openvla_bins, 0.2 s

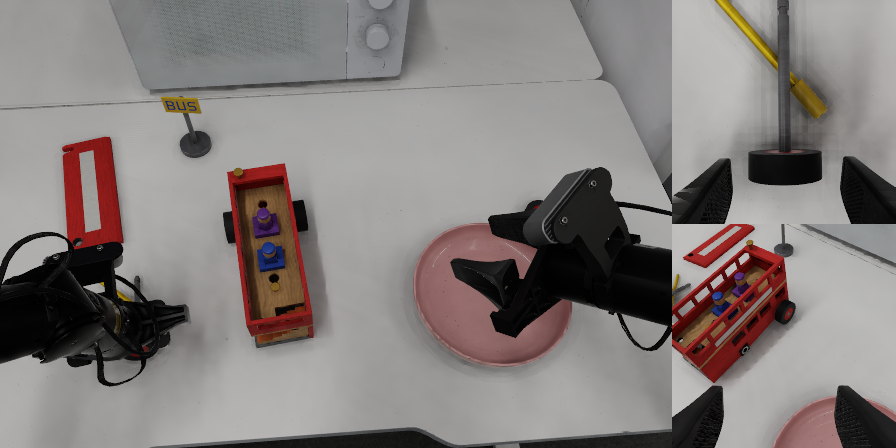R 144 23 536, -64 -15 76, 66 -60 45, 61. L -249 138 668, -7 31 95, 97 -20 14, 59. Camera 693, 0 -53 -85

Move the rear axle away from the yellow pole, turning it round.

128 128 128 128 128 128 154 128 133 133 128 128 128 153
